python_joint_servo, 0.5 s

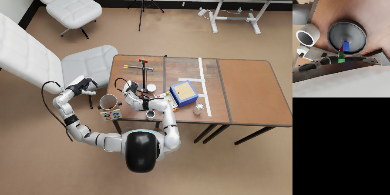R joints -82 -3 91 16 -31 36 59, 367 54 115, 1 -47 -88, 81 52 -27, 11, tips -19 123 165, -20 144 169, -20 111 95, -39 113 88, -57 125 83. L joints -15 71 22 26 -7 -2 -72, 319 288 264, 4 -77 -64, 100 2 4, 25, tips 5 116 170, 5 154 172, 13 112 98, 34 115 95, 53 125 92. Camera -173 -20 1067, 49 1 -87, 4 -100 0
right.servo_j([-1.431, -0.050, 1.595, 0.286, -0.537, 0.622, 1.023])
right.gripper.move(0.011)
right.move_thumb(-0.019, 0.123, 0.165)
right.move_index(-0.020, 0.144, 0.169)
right.move_middle(-0.020, 0.111, 0.095)
right.move_ring(-0.039, 0.113, 0.088)
right.move_little(-0.057, 0.125, 0.083)
left.servo_j([-0.256, 1.234, 0.381, 0.460, -0.118, -0.040, -1.249])
left.gripper.move(0.025)
left.move_thumb(0.005, 0.116, 0.170)
left.move_index(0.005, 0.154, 0.172)
left.move_middle(0.013, 0.112, 0.098)
left.move_ring(0.034, 0.115, 0.095)
left.move_little(0.053, 0.125, 0.092)

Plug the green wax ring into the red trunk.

right.servo_j([-1.432, -0.048, 1.594, 0.288, -0.536, 0.621, 1.025])
right.gripper.move(0.027)
right.move_thumb(-0.019, 0.119, 0.167)
right.move_index(-0.020, 0.149, 0.171)
left.gripper.move(0.030)
left.move_thumb(0.005, 0.116, 0.169)
